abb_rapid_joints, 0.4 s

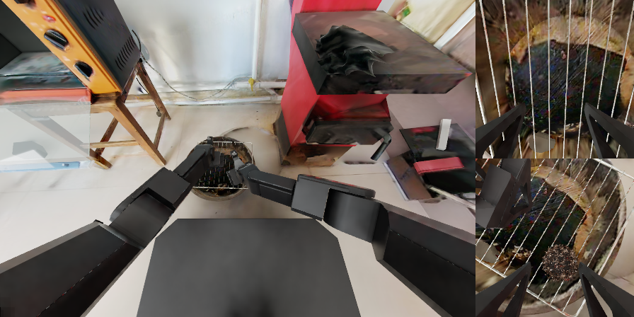R joints -30 8 79 -65 -49 -31 35, 521 28 150, 42 23 -88, 47 -88 -1, 69. L joints 27 -9 -36 49 33 18 -54, 589 158 129, 22 -4 -97, -2 -100 3, 84. Torso joints 305. Base. Camera 219 26 808, 50 0 -86, 0 -100 0
T_ROB_R: MoveAbsJ [-30.5,7.7,78.7,-64.5,-49.5,-31.2,34.7], vmax, fine, tool0;
T_ROB_R: g_MoveTo 69.0;
T_ROB_L: MoveAbsJ [26.8,-8.8,-36.2,48.8,33.3,17.9,-53.8], vmax, fine, tool0;
T_ROB_L: g_MoveTo 83.5;
Set_torso [304.6];
Set_base [0.0,0.0,0.0];

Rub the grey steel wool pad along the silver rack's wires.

T_ROB_R: MoveAbsJ [-32.2,11.5,79.5,-77.8,-47.0,-39.2,44.5], vmax, fine, tool0;
T_ROB_R: g_MoveTo 69.6;
T_ROB_L: MoveAbsJ [24.6,-12.9,-36.2,64.6,31.5,24.2,-66.0], vmax, fine, tool0;
T_ROB_L: g_MoveTo 89.1;
